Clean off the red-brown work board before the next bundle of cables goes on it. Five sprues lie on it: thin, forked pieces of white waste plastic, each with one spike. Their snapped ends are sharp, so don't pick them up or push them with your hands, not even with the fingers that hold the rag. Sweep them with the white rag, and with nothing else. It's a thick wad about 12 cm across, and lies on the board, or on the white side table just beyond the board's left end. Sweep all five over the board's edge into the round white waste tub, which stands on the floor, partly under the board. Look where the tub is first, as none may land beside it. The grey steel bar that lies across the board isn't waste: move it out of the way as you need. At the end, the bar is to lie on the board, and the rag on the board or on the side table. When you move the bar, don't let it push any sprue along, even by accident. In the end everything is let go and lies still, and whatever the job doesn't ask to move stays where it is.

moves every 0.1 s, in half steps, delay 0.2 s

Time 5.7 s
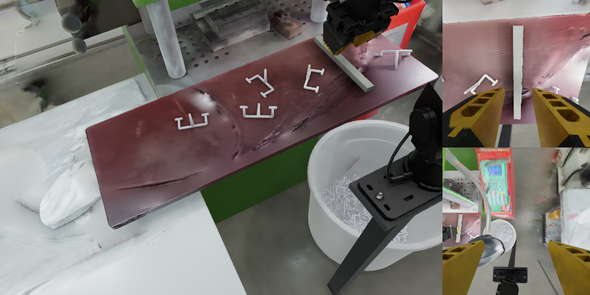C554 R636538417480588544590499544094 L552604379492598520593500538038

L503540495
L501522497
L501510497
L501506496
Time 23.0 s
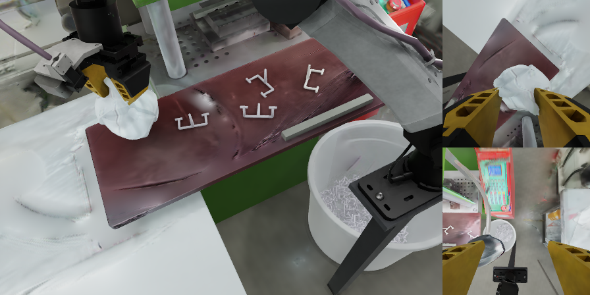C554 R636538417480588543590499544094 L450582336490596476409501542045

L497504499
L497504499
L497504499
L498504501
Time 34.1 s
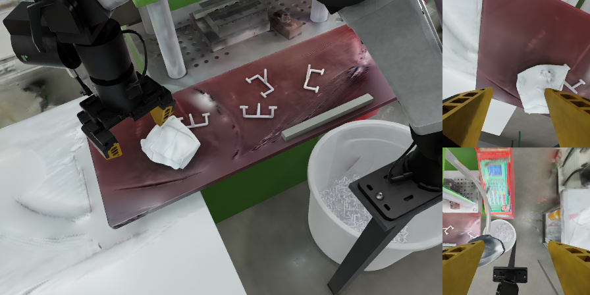C554 R636538417480588543590499544094 L456598331490600501573506568076

L524474509494556508500
L522472510496552508500
L518472509497548509500
L509474510499534509500
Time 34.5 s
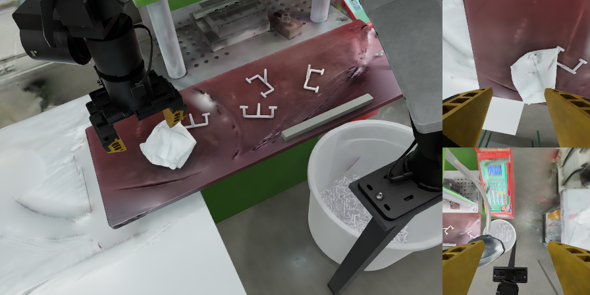C554 R636538417480588543590499544094 L461596330490600501587508548076

L504478511499524509500
L502480512500516506500
L502482512500510506500
L500480513500508508500
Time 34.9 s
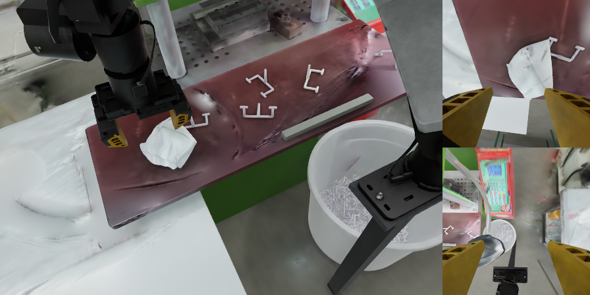C554 R636538417480588543590499544094 L462595329490599501592509538076

L502480512500508506500
L499482511500508506500
L500490506501506504500
hold
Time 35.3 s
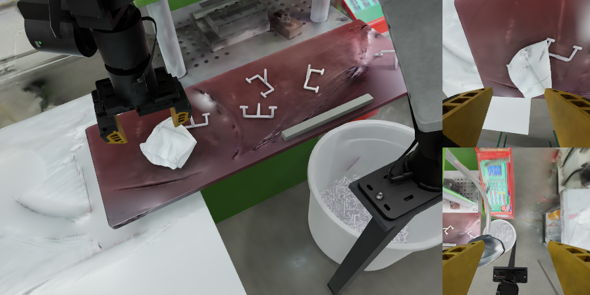C554 R636538417480588543590499544094 L463593330488599502593511535076

hold
hold
hold
hold
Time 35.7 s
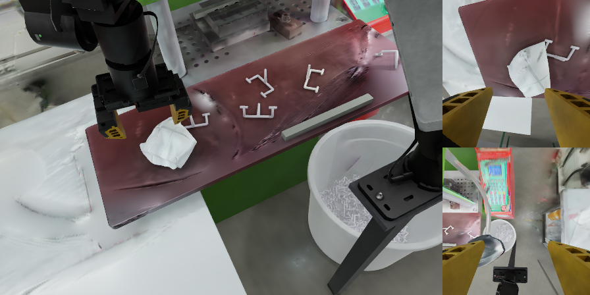C554 R636538417480588543590499544094 L463593331487599502593512534076

L503516501495496491500
L506530500489492485500
L506550500485488478495
L500568500482486474495
L497576497483488480500
L494572495488490489500
L494560494490492495500
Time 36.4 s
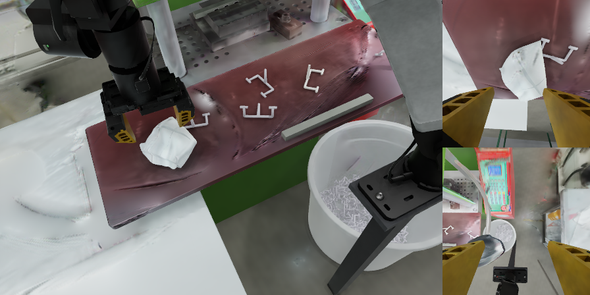C554 R636538417480588543590499544094 L464598332497600497594504535072

L496564493492494496500
L508560491493494490500
L514554490492496488500
L512544490492496488500
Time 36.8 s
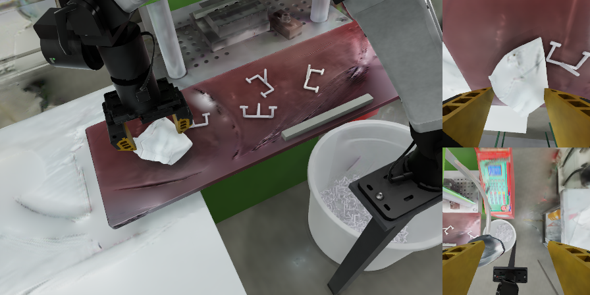C554 R636538417480588543590499544094 L463603332496600496593505537072

L512540490493496490500
L510540491493496490500
L510540491493496490500
L510536493493496492500
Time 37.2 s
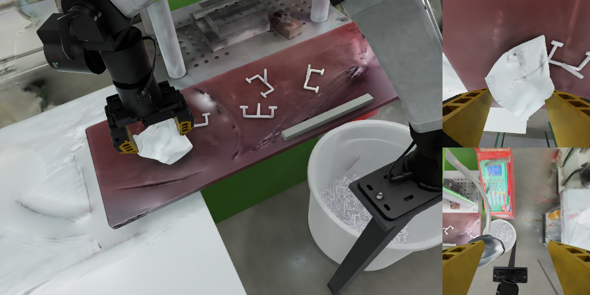C554 R636538417480588543590499544094 L463604332496600496593505537072

L509528495496498493500
L510524497498498492500
L510524497498498492500
L510524497498498492460
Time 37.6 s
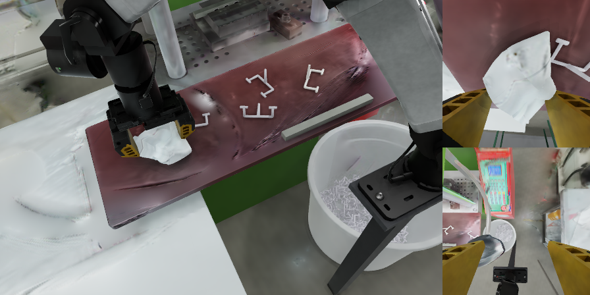C554 R636538417480588543590499544094 L463606332497600494592505538072

L510524497498498492460
L512528498499500490460
L514536498499500490460
L514538498499500490460
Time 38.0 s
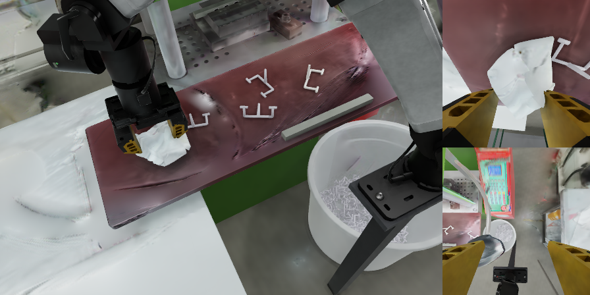C554 R636538417480588543590499544094 L462604331496600492592507539054

L514538498499500490460
L514538498498500488490
L514538498498500488490
L514538498499500490490
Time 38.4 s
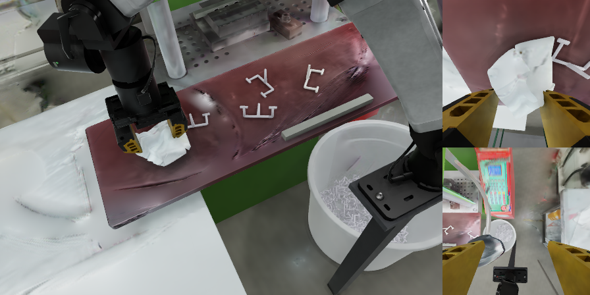C554 R636538417480588543590499544094 L462604332496600492592507539053

L513538496499500490490
L513538496498500488490
L513538496498500488490
L513538496499500490490
L513538496501500489490
L513538496501500489490
L514514498500500487490
L514490498500500487490
L510456499501500491490
L504424501
L484400503507500508490
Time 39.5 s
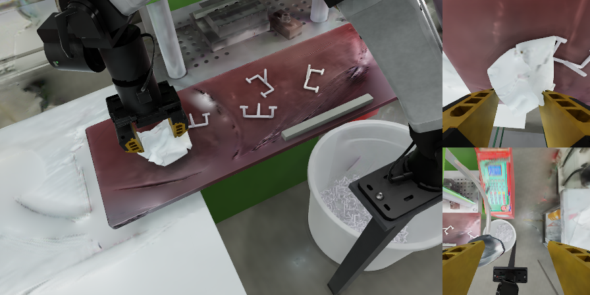C554 R636538417480588543590499544094 L464604331500600491592504538052

L468386506510500520490
L461402502518502532490
L455414495526502542490
L459424488529502546490
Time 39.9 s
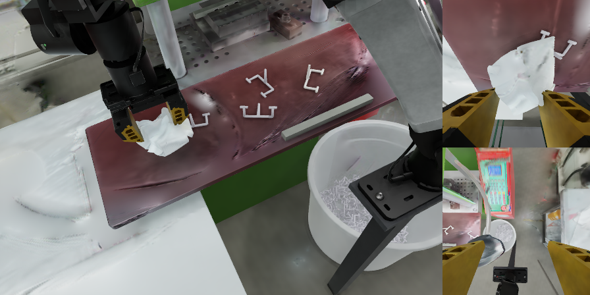C554 R636538417480588543590499544094 L465595331503600490592501538052

L474436483529502539490
L489452491520504525490
L499458498515506514490
L499458503509506510490
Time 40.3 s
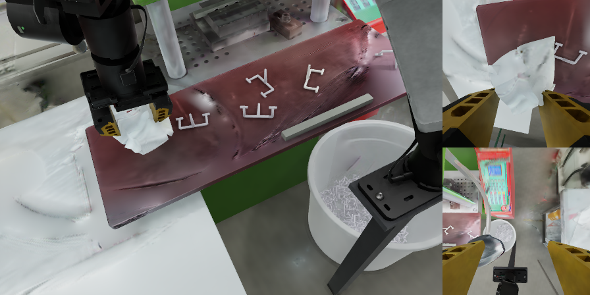C554 R636538417480588543590499544094 L459590329482598502590516540051

L494454502508504512490
L494454500508502512490
L494454500508502512490
L493458498505502511490
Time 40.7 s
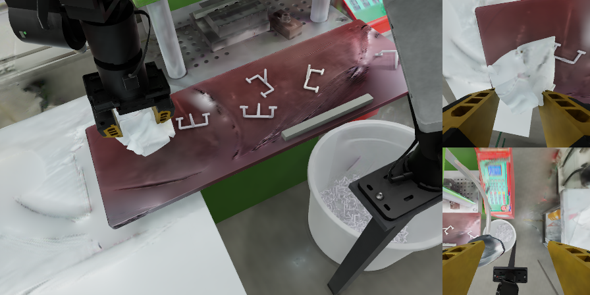C554 R636538417480588543590499544094 L459590329483598503591514539051

L495472497504502507490
L496488499
L496496501
L496496501
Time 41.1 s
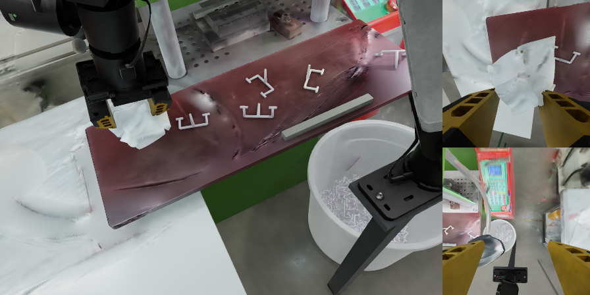C554 R636538417480588543590499544094 L459585329479597507591517539051

L496496501
L496496501
L496496499
L496496499
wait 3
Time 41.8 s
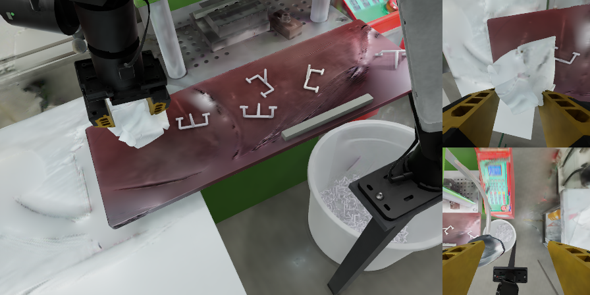C554 R636538417480588543590499544094 L459585329478597507591518539051

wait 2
L500506492503488497490
L499510484507476496490
L498516473513460494490
L499520469519450492490
L499524469522444489490
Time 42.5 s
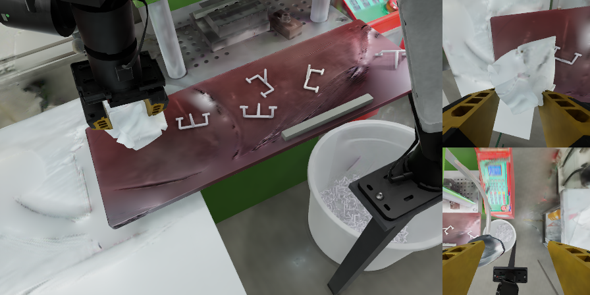C554 R636538417480588543590499544094 L458584327477597507588517544051

L499530471524442488490
L500534473524442488490
L500540473523442487490
L504546474524442484490
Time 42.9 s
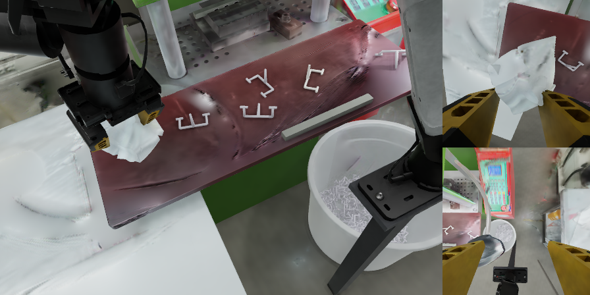C554 R636538417480588543590499544094 L456584321476597510574511566051

L506550473524442482490
L507566483521452481490
L511580495517460480490
L511594515513474481490
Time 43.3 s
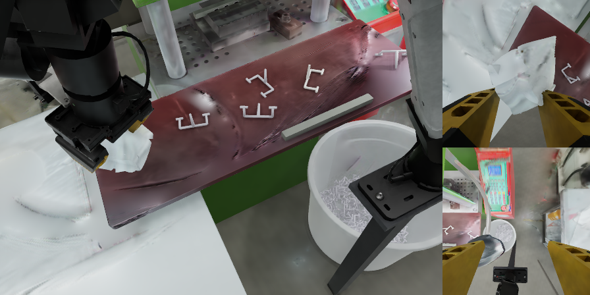C554 R636538417480588543590499544094 L454583315473595514553502585051

L509598531509484482490
L507590544505492484490
L505580555503496484490
L504572566502498487490
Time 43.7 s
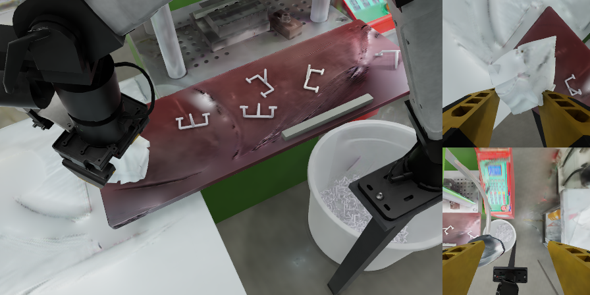C554 R636538417480588543590499544094 L451591315473595516541496591051

L501568565502498487490
L499566559500496487490
L496564556499496490490
L489556552498496492490
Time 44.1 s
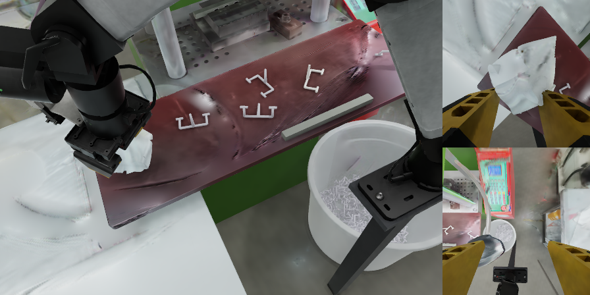C554 R636538417480588543590499544094 L450597323476595517542494591051

L486550548498496494490
L489540533497496497490
L497534518496496495490
L500530508494496495490
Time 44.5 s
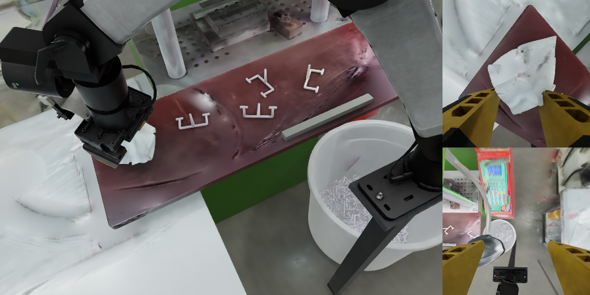C554 R636538417480588543590499544094 L448602331478596519541492591051

L500528506494496495490
L502530508496498495490
L502530508496498495490
L502526508
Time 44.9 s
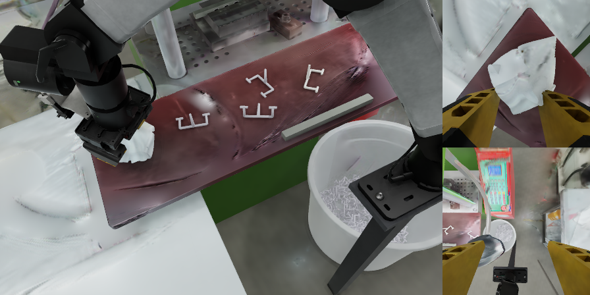C554 R636538417480588543590499544094 L448602331477596518540492591051

L504520505
L505518503
L507518502
L507516502
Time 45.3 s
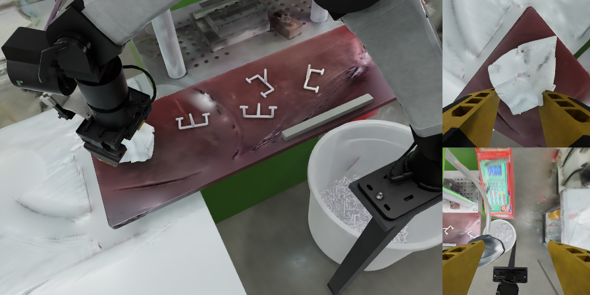C554 R636538417480588543590499544094 L447603332477596517539493592051

L509516501499500496524
L509516501499502496524
L509516501499502496519
L509506495
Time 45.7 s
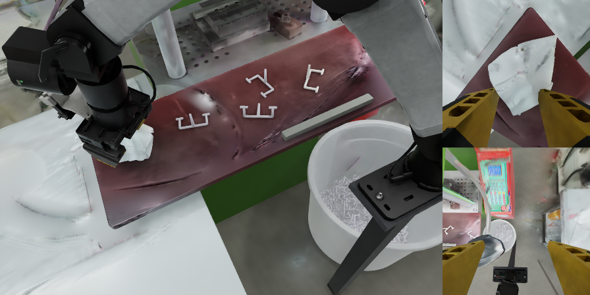C554 R636538417480588543590499544094 L447604333477596517539493592064

L506498494
L506496494
L505478494
L503458497
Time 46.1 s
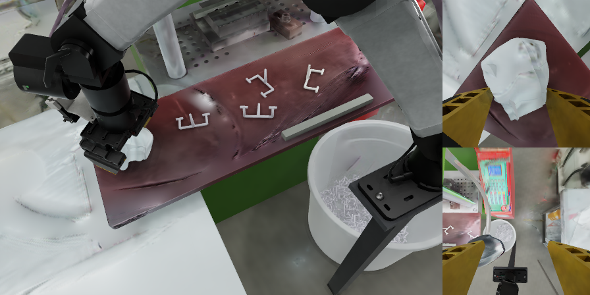C554 R636538417480588543590499544094 L448606333479596517540493592073

L501442497
L493422498497502505500
L483422499492508507500
L477424499488514510500
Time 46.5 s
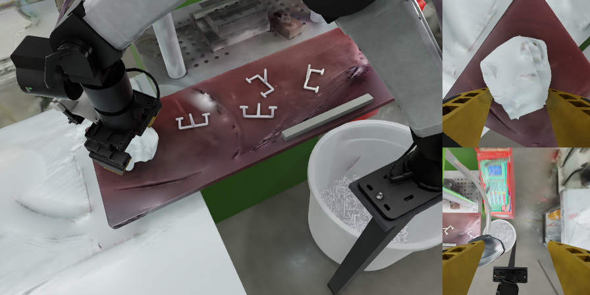C554 R636538417480588543590499544094 L451606333485598516539491592073

L478436503484520509500
L485452505481524506500
L486466502480524502500
L487476500479524500500
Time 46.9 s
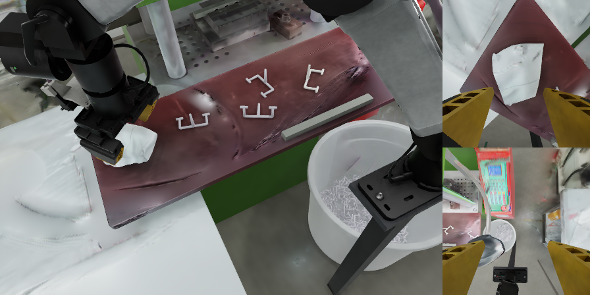C554 R636538417480588543590499544094 L451598332487599511544496590073

L487484498484516503500
L485484498491512505500
L485482500495506506500
L485482500497504505500
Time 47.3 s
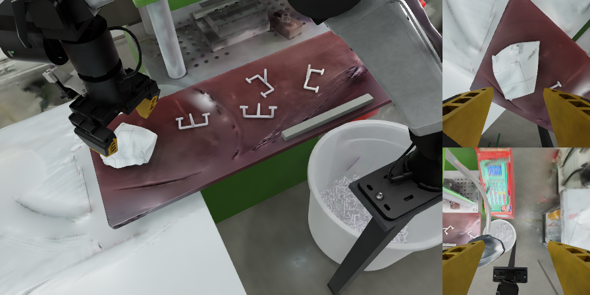C554 R636538417480588543590499544094 L451597333489599503552503585073

L488484502499504504500
L489484504499504504500
L490486503
L494492502
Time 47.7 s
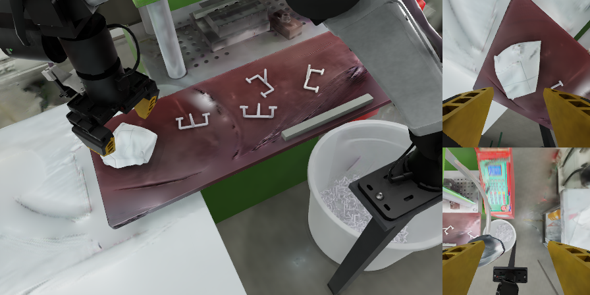C554 R636538417480588543590499544094 L450596333489599502553504585073

L496496501
L500500500
hold
L500500500498516501500
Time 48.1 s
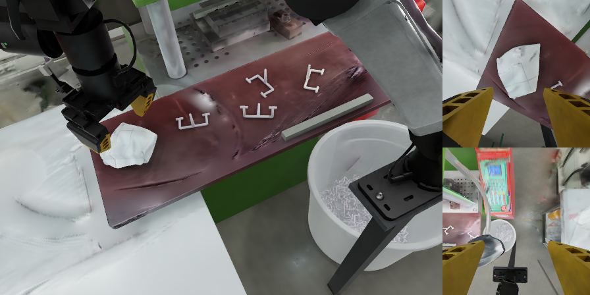C554 R636538417480588543590499544094 L450595333488599502554505584073

L497500499497532499500
L496500495496550499500
L494500494494562500500
L496500493493568498500
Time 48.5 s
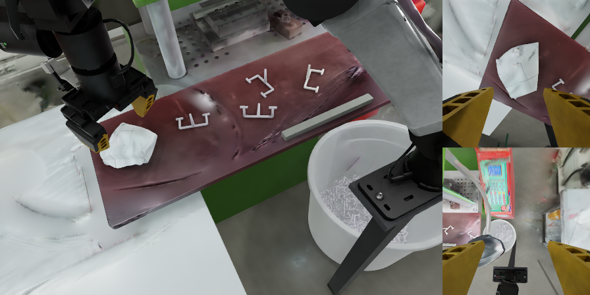C554 R636538417480588543590499544094 L450595333488599502561506579073

L495500491491572499500
L495500491491574499500
L495500489491574499500
L494498487493574498500
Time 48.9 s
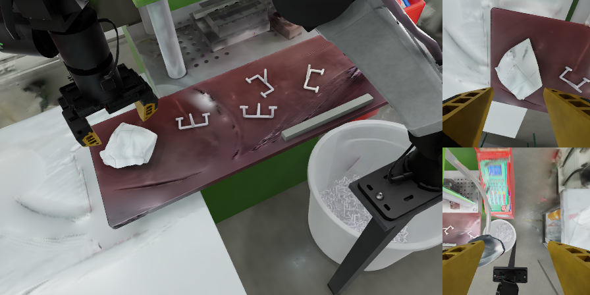C554 R636538417480588543590499544094 L449595333489599502584508554073

L493500485493572498500
L493500483494568500500
L493500483494562500500
L495500483496542499500
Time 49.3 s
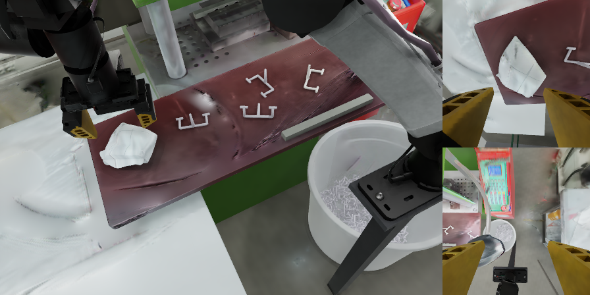C554 R636538417480588543590499544094 L449595332491600501598508519073

L495500483498524501500
L497502484500510500500
L499502484
L499502484
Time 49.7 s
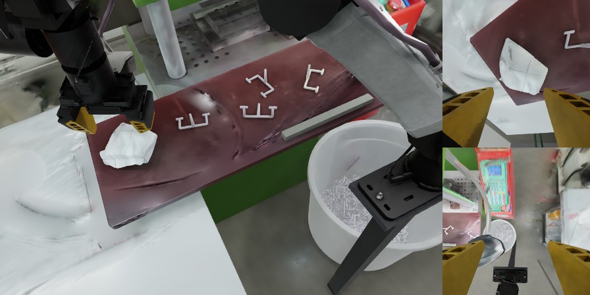C554 R636538417480588543590499544094 L449595332491600501600509497073

L501502483
L500502487
L502502493
L504502501
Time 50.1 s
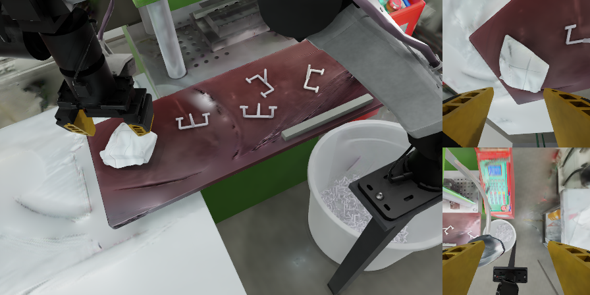C554 R636538417480588543590499544094 L449595330491600501600509496073

L503502503
L503502503
L503502503
L503502501
L503502503
L503502503
L503502501
L503502501
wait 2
L501520502499506496500
L499538504498514492500
L499552504498514492500
L497560505498512494500
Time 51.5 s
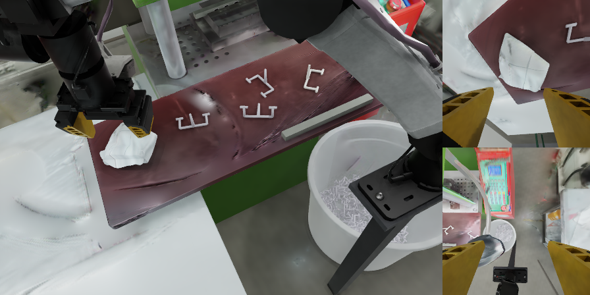C554 R636538417480588543590499544094 L449596330493600501600507495073

L495550506499508498500
L497544505500506500500
L497532505
L499522504
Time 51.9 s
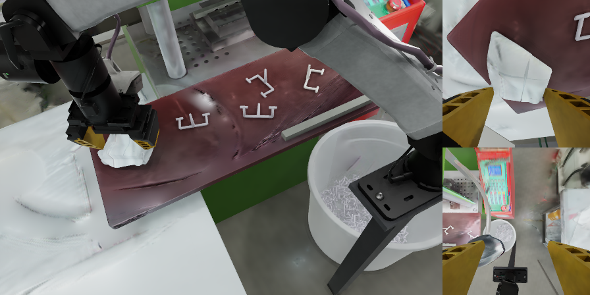C554 R636538417480588543590499544094 L449604330495600500600505491073

L497514505
L497512505
L497512505
L497512505
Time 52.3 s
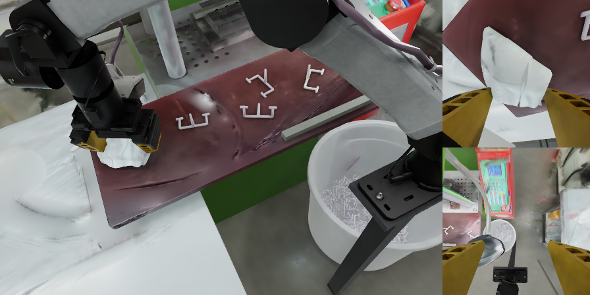C554 R636538417480588543590499544094 L449605330496600500600504491073

L497512505
L499510504
L499508504
L501506502
